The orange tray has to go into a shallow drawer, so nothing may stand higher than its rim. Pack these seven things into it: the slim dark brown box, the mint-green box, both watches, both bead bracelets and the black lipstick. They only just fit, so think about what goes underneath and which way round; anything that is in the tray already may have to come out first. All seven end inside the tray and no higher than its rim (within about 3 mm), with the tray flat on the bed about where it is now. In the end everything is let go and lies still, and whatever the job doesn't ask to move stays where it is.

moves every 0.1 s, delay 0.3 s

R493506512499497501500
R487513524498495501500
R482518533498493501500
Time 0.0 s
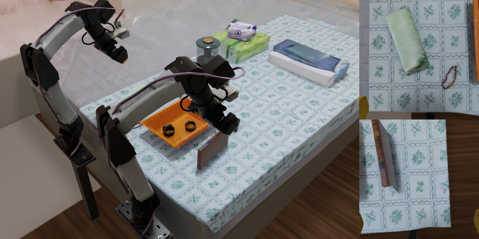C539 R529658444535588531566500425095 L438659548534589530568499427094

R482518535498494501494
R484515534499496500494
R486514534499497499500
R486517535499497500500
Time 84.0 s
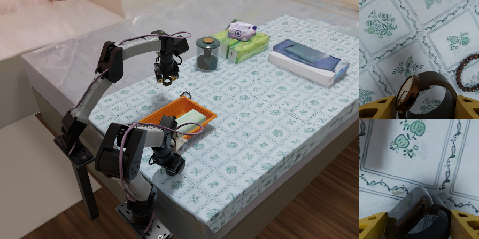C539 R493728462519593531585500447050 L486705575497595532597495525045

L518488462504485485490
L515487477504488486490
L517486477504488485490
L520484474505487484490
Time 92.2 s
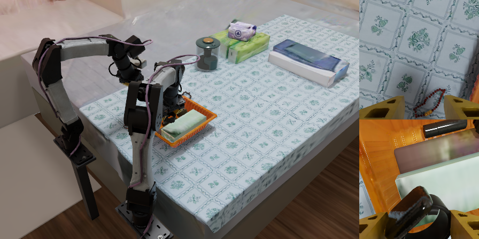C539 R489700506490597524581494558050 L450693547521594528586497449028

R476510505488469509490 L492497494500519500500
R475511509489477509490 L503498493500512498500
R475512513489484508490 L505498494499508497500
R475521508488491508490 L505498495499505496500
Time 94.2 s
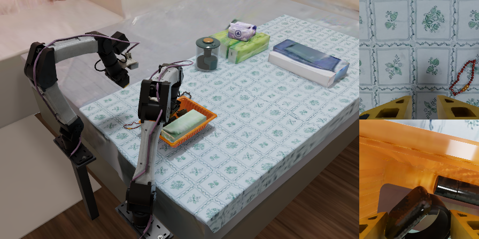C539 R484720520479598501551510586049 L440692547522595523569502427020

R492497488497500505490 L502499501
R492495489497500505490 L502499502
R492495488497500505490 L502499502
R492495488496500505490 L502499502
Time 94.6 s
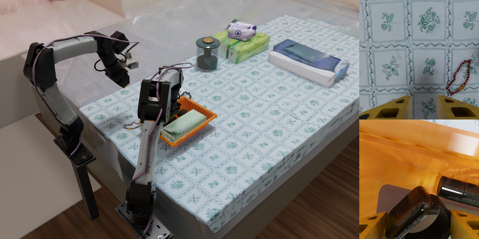C539 R484722519479598501550510586049 L441692546524595522568500426020

R491496487496500505490 L501499502
R491496487496500505490 L501499502
R491496487496500505490 L501499502
R491496487496500505490 L501499502
R491496487496500505490 L501499502
R492496488496500505490 L502499502
R494497490497500504490 L501499502
R496499493497500502490 L501499502
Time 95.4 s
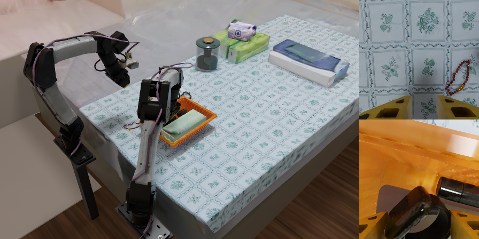C539 R483722519478597501550510586049 L441692546524595522567500426020

R497500494 L501499502
R498500495 L501499502
R498500496 L501499502
R498500496 L501499501
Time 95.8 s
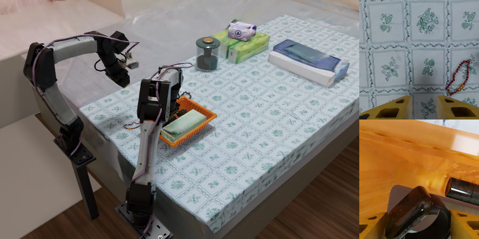C539 R482721517476597500550512586049 L441692546524595522567500426020

R498500496
R498500496
R498500496
R498500496
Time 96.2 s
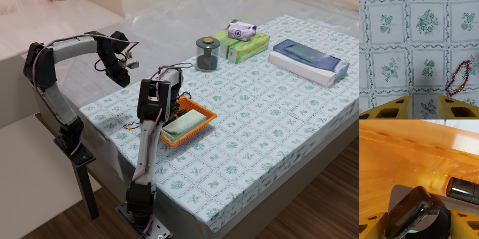C539 R482721517476597500550513586049 L442692546525594522567500426020

R498500496
R499500497
R499500498
hold
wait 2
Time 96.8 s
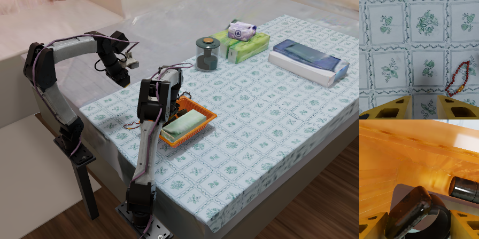C539 R482721516475597499550514586049 L442691546525594522567500426020

hold
R499500500500500501515
R500500501500500501515
R500501501500500500513
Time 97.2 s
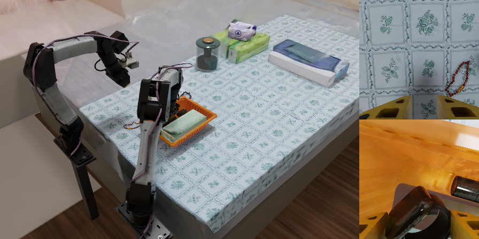C539 R482721516475597498550514586049 L442691546525594522567500426020

hold
hold
hold
hold
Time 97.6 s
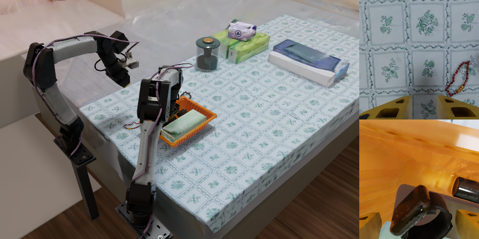C539 R482721516474597498550515586063 L442691546525594522567500426020

hold
R501489501504500499500
R501477502507500499500
R501462501511501498500 L504506492501504499500
R502454501513501498500 L507511483502509497500
R502455500512501499500 L510515476502513497500
R508465492510508499500 L515517471503518495500
R514474483507514500500 L519518469504520494500
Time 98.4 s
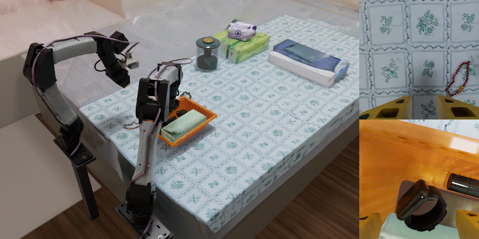C539 R482711516476597507550506586063 L441693545526594522566500425020

R513486484504514500500 L516514477503516495500
R516492486503517500500 L518513477504517494500
R517500487502519500500 L520514476505518493500
R514505488500516500500 L516514479504516495500
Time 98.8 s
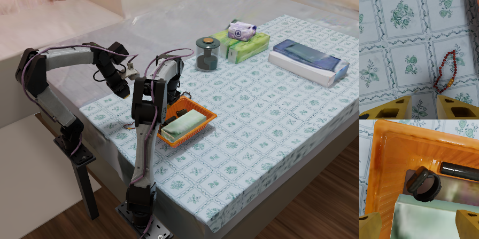C539 R485699510478596516557499582063 L444700534532593518552499414020

R518503487501518499500 L515518480503515495500
R520502486502520499500 L516523483503514494500
R518503487501518498500 L512522486503511496500
R521502486501520498500 L511526491502508496500
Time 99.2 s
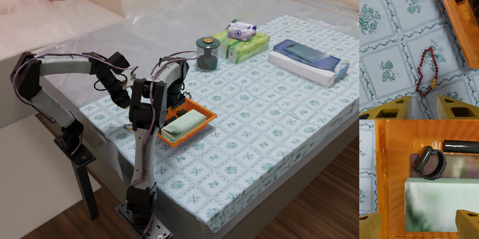C539 R488699505480596520569500572063 L448705527539591515538499408020

R523503484501522498500 L511527499503504496500
R525505478500525499500 L509522501502503497500
R528503475500526498500 L509512501502503498500
R528503477501527498500 L510501502502502497500
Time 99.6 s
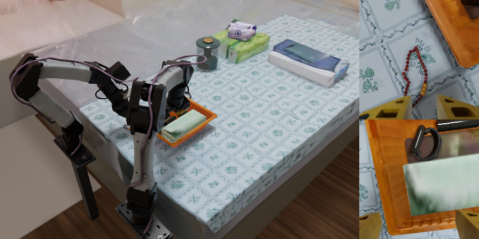C539 R493699498483596522581501559063 L449714523542590513531499405020

R527503477501527498500 L508499501502502498500
R527504476501527498507 L505501499
R527505476501527498507 L503502498
R528505476501527498507 L502502498
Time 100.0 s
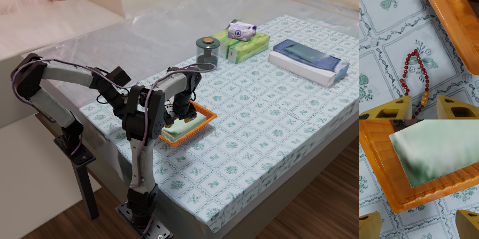C539 R500699488489596525593502536063 L450717524544589514530500405020

R528505476501527499500 L502503498
R521504486501519498500 L502503498
R519504487501517498500 L502503498
R518504488501516498500 L502503498
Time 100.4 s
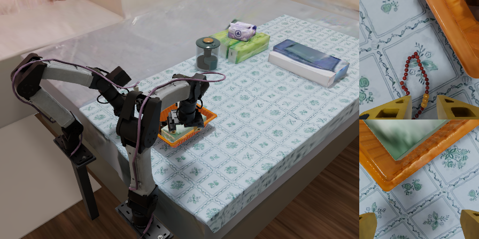C539 R507699479495596527599502510072 L450717524544589514530500405020

R518505486500516498500 L502503498
R516504490500513498500 L501503499
R514504493500511498507 L500503499
R513504494501510498507 L500503499
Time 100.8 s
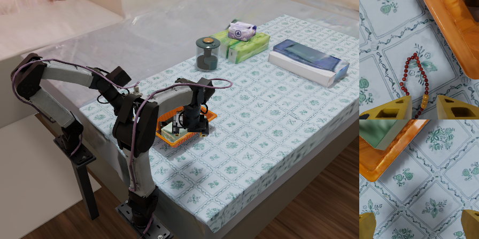C539 R511699473499596527600503494073 L451717524545588514529500404020

R513504493501510498500 L500503499
R513504493501509497500 L500503499
R512504494500508497500 L500503499
R512504495500508497500 L500503499
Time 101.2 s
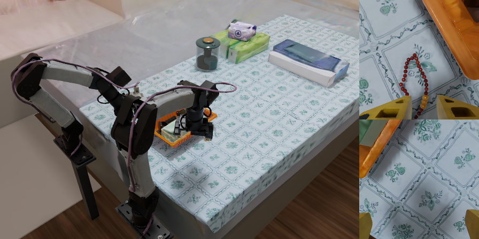C539 R513699470501596527599504485079 L451717524545588514529500404020

R512504495500508498500 L500502499
R511504496500507498500
R509504498500505498500
R507504500500503497500
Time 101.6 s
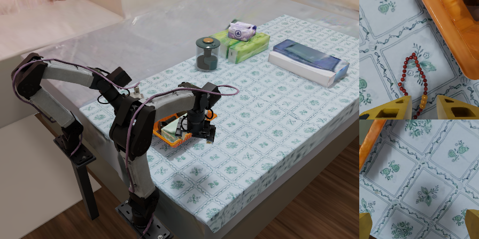C539 R515699468503596527598503479079 L451717523544589513529500404020

R506504500500503497500
R506504500500503497500
R507504501500502497500
R507504502500502497500
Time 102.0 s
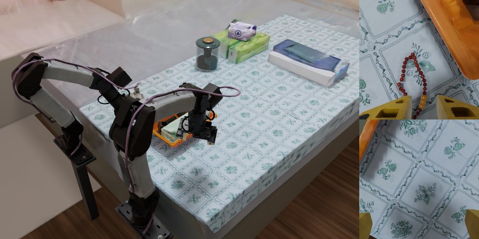C539 R516699468503596527597504476079 L451717523544589513529500404020

R507504502500502497500
R507504502500502497500
R507504502500502498500
R507504502
R505504502
R505504501
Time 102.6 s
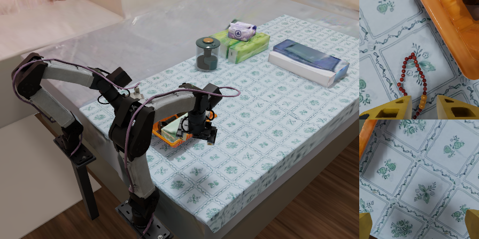C539 R516699467504596527597503475079 L451717523544589513529500404020

R505504501
R505504501
R505504501
R505504501
R504504501
R503504500
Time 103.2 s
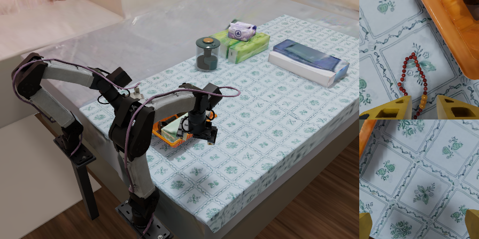C539 R516699468504596527597503475079 L451717523544589513529500404020

R501504500
R501503500
R501503500
R500503500
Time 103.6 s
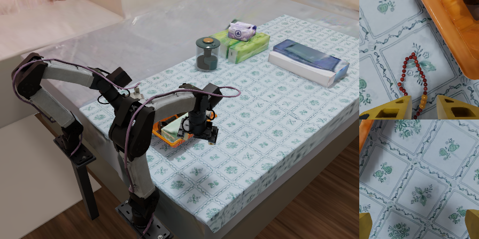C539 R517699468506596527597501474079 L451717523544589513529500404020

R500503500
R500503500
R500503500
R500503500 L501512500500499500500
R500502500 L502521499500498499500
R500502500 L502524499
R500502500 L504519501500497498500
R500502500 L507512505501497497500
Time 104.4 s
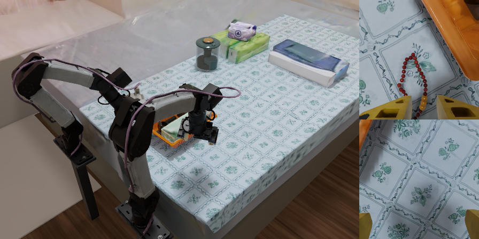C539 R517700468506596527597501474079 L450721523543589513528500404020

R500502500 L507509505502497496500
R500502500 L505508504501498497500
L504504503501498497500
L504504503501498498500
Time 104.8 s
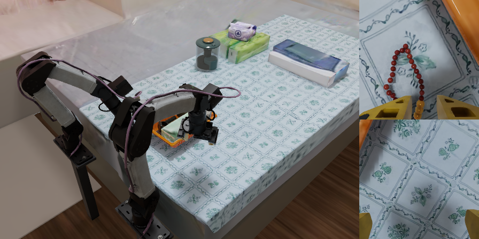C539 R517700468506596527597501474079 L450728522542590513529500404020

L504505502
L503507502
L502508502
L501506502
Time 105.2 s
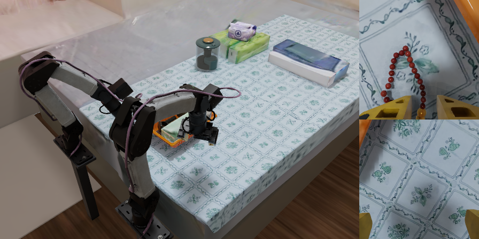C539 R517700468506596527597502474079 L451730522543589514529501404020

L498506500
L496506498
L495506498498498502500
L495506498498498502500
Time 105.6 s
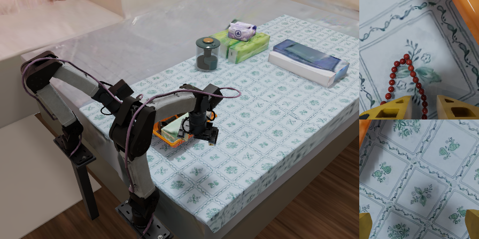C539 R517700468506596527597502474079 L452731523546587516529502404020

L494506498498498502500
L494506497498499502500
L494506497497499503500
L494506497497498503500
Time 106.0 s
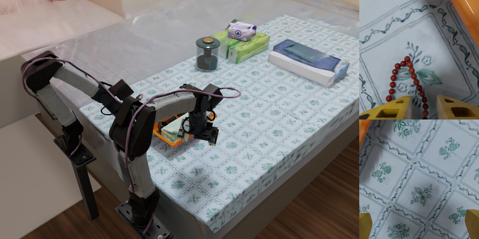C539 R517700468506596527597502474079 L453731523546587516529502404020

L494506497497498503500
L494506497497499503500
L494506497497499503500
L494506497497499503500
L494506497497499503500
L494506497497499503500
L494506496497499503500
L494506496497499503480
L494506496497499503480
L494506497498499503494
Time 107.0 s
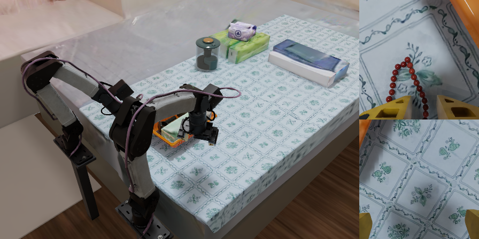C539 R517700468506596527597502474079 L453731523547587516530502404020

L493506498498499503500
L493506498498499503500
L493506498498499503500
L493506498499499503500
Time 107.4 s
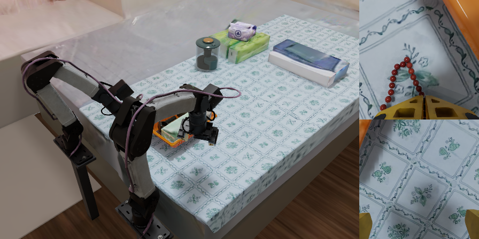C539 R517700468506596527597502474079 L453731523547587515529500404001

L493506498499499503500
L493506498499498503500
L493506498498499503500
L493506498498499503500
L493506498498499503500
L493506498499499503500
L493506498499499503500
L490494501
L487482504500499501500
L487459505501499499500
L493437506503500495500
L506423506504499493500
L511423504501497494500
L506452499498497498500
L500477497497498500500
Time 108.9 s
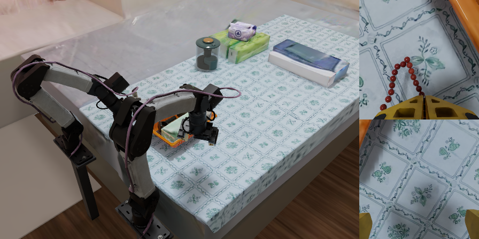C539 R517700468506596527597502474079 L450716526549585519532503405001

L495495495497498502500
L497496497
L501493500
L503492501
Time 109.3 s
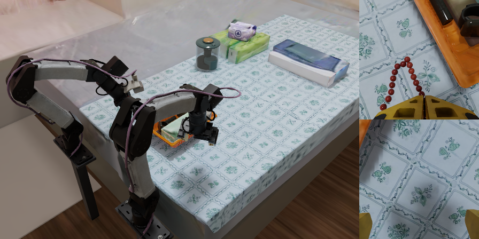C539 R517700468506596527597502474079 L452705526550585519534501406001

L503491502501500497500
L504491502502500497500
L504491502502500497500
L504491502502500497500
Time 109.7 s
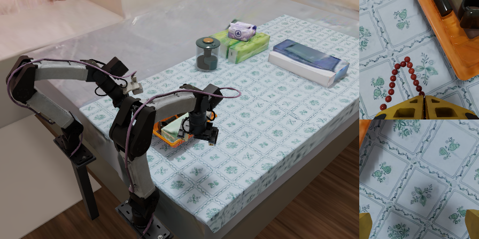C539 R517700468506596527597502474079 L451706525548586518534501406001

L504491502502500497500
L504491502502500497500
L504491502502500497500
L504491502502500497500
L504491502502500497500
L504491502501500497500
L503491502501499497500
L503493502
L502494502
L502495502
L502495502
L502496502
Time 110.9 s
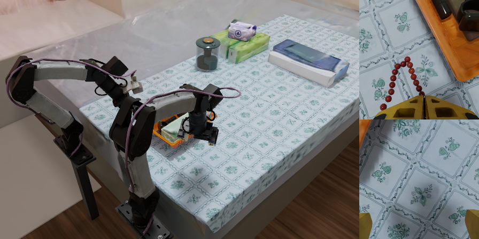C539 R517700468506596527597502474079 L451705525549585518534501406001

L502495502
L502495502
L502495502
L517496503497494501500
L532496505493489503500
L533498505493488504500
L533502506491484505500
L533503507490482506500
L529503506491484505500
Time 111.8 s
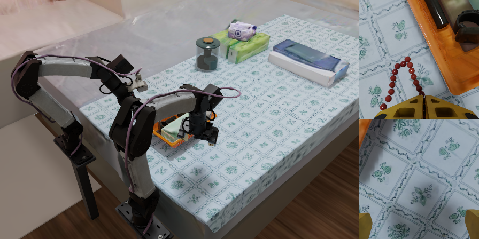C539 R517700468506596527597502474079 L460704525546587516538497408001

L530505505490483506500
L529506503489481508500
L527506503490484508500
L528508503490484508500
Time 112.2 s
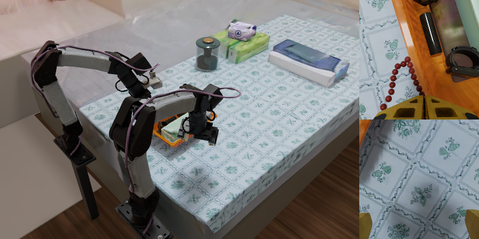C539 R517700468506596527597502474079 L471703527541590515551491414001

L525509502490484509500
L520508502492487508500
L521512501494491507500
L520515501496495506500
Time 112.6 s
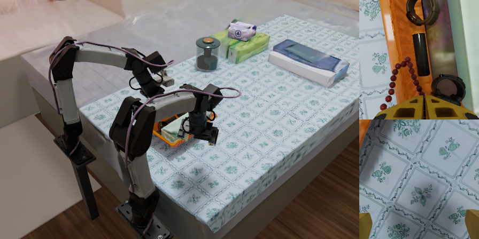C539 R517700468506596527597502474079 L483703529535593512563486424001

L516525501498497505500
L507534500499498505500
L498530499499498505500
L496531500499498504500
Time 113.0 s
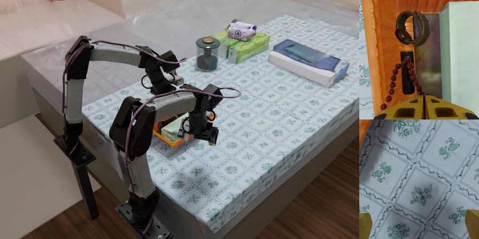C539 R517700468506596527597502474079 L493705530532594510568484428001

L496532501500499503500
L496532500500499504500
L496530500500499504500
L497527501500500503500
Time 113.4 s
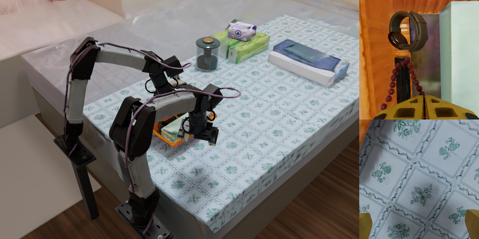C539 R517700468506596527597502474079 L493710530532594510569484429001

L496525500500500503500
L495523500500500504500
L495523499499500504500
L494523499499500504500
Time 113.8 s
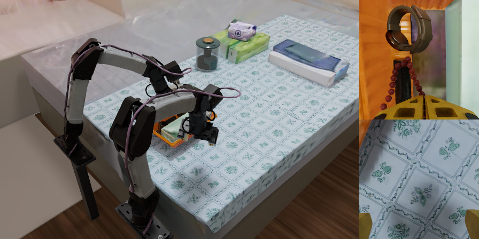C539 R517700468506596527597502474079 L493715530532594510569485429001

L493525499499500504500
L493524499499500504500
L493521499499500504500
L494517499499500504500
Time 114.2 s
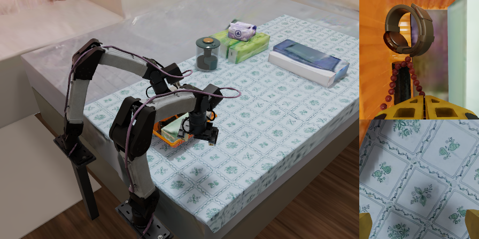C539 R517700468506596527597502474079 L494718530532594510569484429001

L494515499499500504500
L493515499499500505500
L493515499499500505500
L493515499499500505500
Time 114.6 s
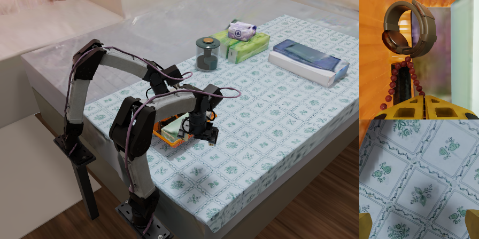C539 R517700468506596527597502474079 L494719530532594510569484429001

L493515499499500504500
L493514499499500504500
L493513499499500504500
L494511499500500504500
L494511499500500504500
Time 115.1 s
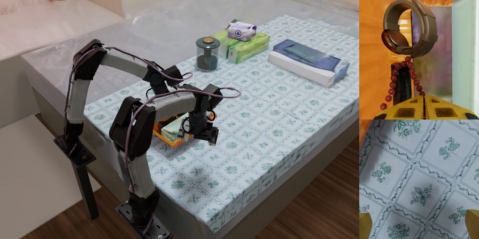C539 R517700468506596527597502474079 L493720530531594510569485429001

L494511499500500503500
L494511499499500503500
L494510499499500503500
L494510499499500503500
L494510499499500503500
L494510499499500503500
L494510499499500503500
L494510499499500503500
L495509499499500503500
L497506499
L498503499
hold
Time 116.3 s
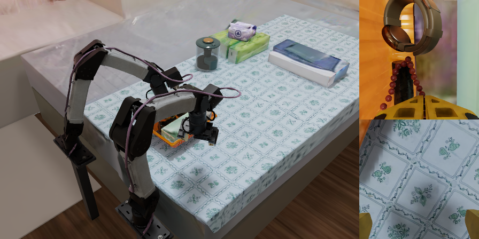C539 R517700468506596527597502474079 L492722529529595510569486429001

hold
L499501500500500501515
L499501500500500501515
L499501500500500501511
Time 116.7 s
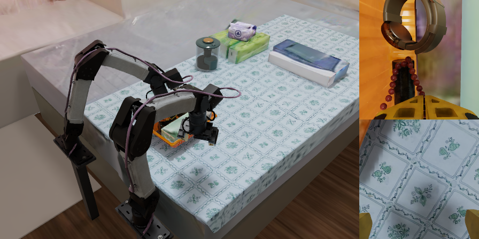C539 R517700468506596527597502474079 L492723529529595509569486429001

hold
hold
hold
hold
